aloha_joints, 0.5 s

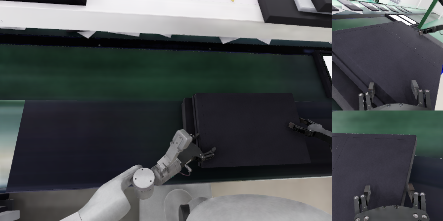R joints -47 39 44 -110 42 39 48, 315 -399 139, 66 45 -60, 33 -89 -31, 71. L joints 11 55 50 -125 -47 -1 -1, 249 -10 133, 48 -84 -26, -74 -55 40, 70. Camera 157 198 753, 33 -12 -94, -5 -99 11
[0.189, 0.961, 0.880, -2.181, -0.819, -0.023, -0.022, 0.99, -0.819, 0.684, 0.760, -1.926, 0.731, 0.677, 0.833, 1.00]

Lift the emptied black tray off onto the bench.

[0.171, 0.919, 0.895, -2.180, -0.801, 0.008, 0.003, 0.99, -0.821, 0.667, 0.747, -1.966, 0.732, 0.692, 0.804, 1.00]
